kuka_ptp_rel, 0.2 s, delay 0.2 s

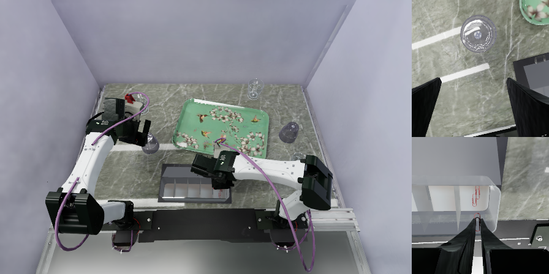R joints 69 88 66 -64 20 67, 117 -67 94, 34 -6 -94, 2 -100 7, 6. L joints -4 71 63 -48 8 12, 290 276 168, 54 -16 -83, -29 -96 -1, 86. Camera -178 6 948, 52 -1 -86, -1 -100 1

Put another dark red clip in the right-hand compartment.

R: PTP_REL {A1 0.19, A2 0.90, A3 -3.10, A4 4.30, A5 0.33, A6 -0.13}
R: GRIP(0.6)
